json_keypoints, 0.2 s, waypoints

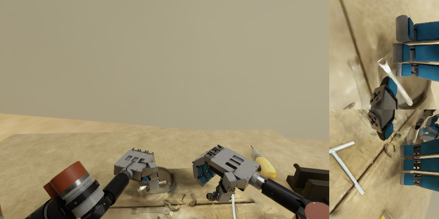R 531 -148 95, 10 16 -98, -98 -16 -12, 30, tips -99 -65 136, -96 -107 133, -71 -123 130, -44 -138 126. L 595 63 44, -4 3 -100, 96 28 -3, 0, tips -99 74 130, -85 92 118, -48 87 88, -24 102 77. Base. Camera 113 0 545, 94 0 -35, 0 -100 0
{"right": {"points": [519.3, -166.8, 212.6, 555.4, -144.2, 97.7, 506.9, -152.0, 91.6], "thumb": [-98.8, -64.9, 136.4], "index": [-96.4, -107.2, 133.2], "middle": [-70.6, -123.2, 129.7], "ring": [-44.3, -138.3, 125.6]}, "left": {"points": [599.7, 59.4, 163.9, 604.4, 66.3, 43.8, 585.2, 60.7, 44.4], "thumb": [-99.5, 74.3, 129.5], "index": [-84.5, 91.7, 118.4], "middle": [-48.0, 86.5, 87.6], "ring": [-23.8, 101.7, 77.0]}, "base": [0.0, 0.0, 0.000]}

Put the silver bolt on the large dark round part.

{"right": {"points": [518.4, -166.6, 213.0, 555.2, -144.2, 98.2, 505.6, -152.2, 91.9], "thumb": [-98.5, -65.5, 136.0], "index": [-95.3, -105.5, 132.2], "middle": [-69.7, -121.8, 128.8], "ring": [-43.4, -136.5, 124.5]}, "left": {"points": [599.7, 59.3, 157.9, 604.4, 66.3, 37.8, 585.2, 60.7, 38.4], "thumb": [-99.5, 74.1, 129.6], "index": [-84.4, 91.5, 118.2], "middle": [-47.8, 86.2, 86.8], "ring": [-23.8, 101.6, 76.5]}, "base": [-0.2, 0.0, -0.001]}
